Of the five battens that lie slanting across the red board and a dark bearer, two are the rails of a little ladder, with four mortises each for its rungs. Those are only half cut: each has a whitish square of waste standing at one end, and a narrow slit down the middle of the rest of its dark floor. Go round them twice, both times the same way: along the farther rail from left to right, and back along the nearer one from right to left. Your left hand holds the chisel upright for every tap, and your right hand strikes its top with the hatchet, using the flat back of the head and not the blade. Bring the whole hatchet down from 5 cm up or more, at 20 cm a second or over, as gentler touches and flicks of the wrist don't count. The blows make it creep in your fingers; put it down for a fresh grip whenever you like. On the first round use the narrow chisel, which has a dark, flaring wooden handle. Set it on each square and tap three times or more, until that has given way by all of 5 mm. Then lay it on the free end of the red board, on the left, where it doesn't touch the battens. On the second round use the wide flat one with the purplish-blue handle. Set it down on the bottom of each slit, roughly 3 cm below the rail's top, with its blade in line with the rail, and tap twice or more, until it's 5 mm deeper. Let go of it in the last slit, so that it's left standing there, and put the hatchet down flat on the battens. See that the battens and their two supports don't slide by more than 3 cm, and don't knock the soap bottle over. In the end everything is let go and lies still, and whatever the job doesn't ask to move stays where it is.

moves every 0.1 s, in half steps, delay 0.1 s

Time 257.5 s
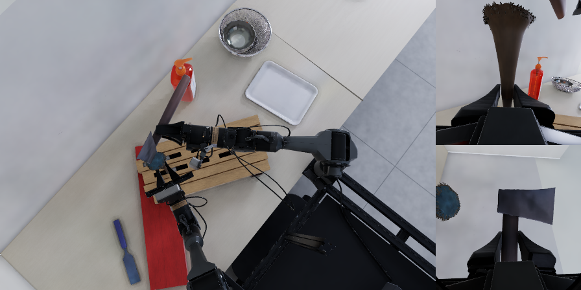C579 R460722302401491508509400499034 L453775289456496590590503544026

R495510496
R496510498
R497508499
R497506499
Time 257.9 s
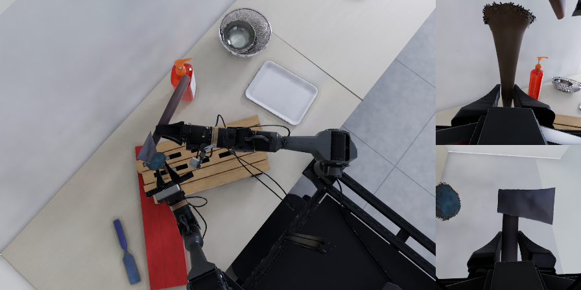C579 R459722302401491508508400498034 L453775289456496590590503544026

hold
hold
hold
hold
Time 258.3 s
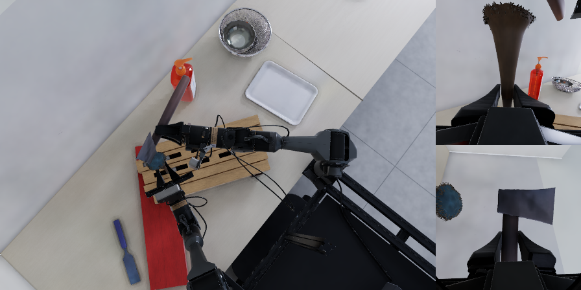C579 R459723302401492508508400498034 L453775289456496590590503544026

hold
R493554500499500488490
R484654498498498468490
R486700500497498456490
R487662499497500463490
R492598498499500477490
